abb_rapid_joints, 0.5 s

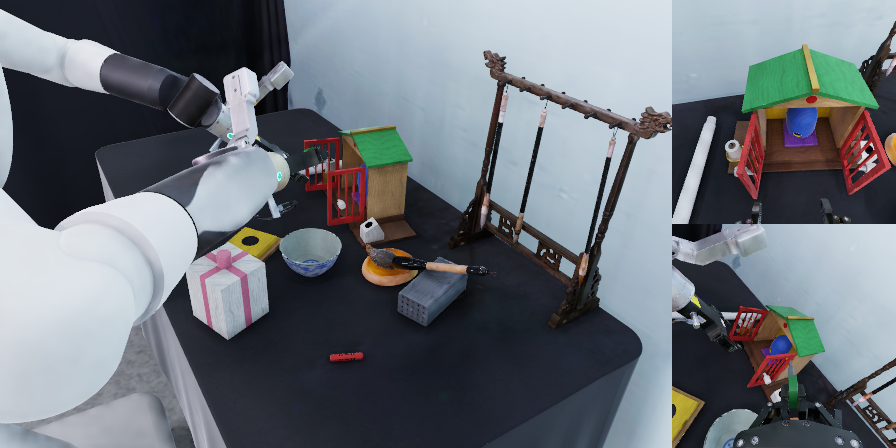R joints 64 61 -87 -113 45 8 -11, 502 -70 228, 72 64 -28, 68 -58 45, 9. L joints -51 39 71 -95 -91 23 49, 558 131 102, 74 -11 -67, -13 -99 1, 68. Camera 178 -813 621, 38 75 -54, 90 -45 0
T_ROB_R: MoveAbsJ [63.6,60.8,-87.1,-112.8,44.9,7.6,-10.9], vmax, fine, tool0;
T_ROB_R: g_MoveTo 8.7;
T_ROB_L: MoveAbsJ [-50.9,39.0,71.5,-94.7,-91.1,22.9,49.4], vmax, fine, tool0;
T_ROB_L: g_MoveTo 68.1;

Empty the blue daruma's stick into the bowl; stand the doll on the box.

T_ROB_R: MoveAbsJ [54.6,65.6,-86.7,-114.5,47.0,-14.8,-16.8], vmax, fine, tool0;
T_ROB_R: g_MoveTo 0.0;
T_ROB_L: MoveAbsJ [-51.0,31.2,71.2,-89.2,-91.8,20.8,57.1], vmax, fine, tool0;
T_ROB_L: g_MoveTo 69.4;
